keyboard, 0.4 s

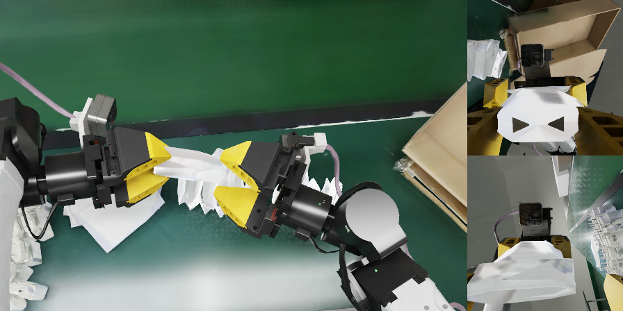R -8 591 156, -92 -2 39, -12 97 -23, 91. L -91 572 167, 96 20 21, 16 -97 21, 48. Camera 804, 0 95 30, 100 0 0

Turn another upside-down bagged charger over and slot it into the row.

R> f1 L> w1 x5
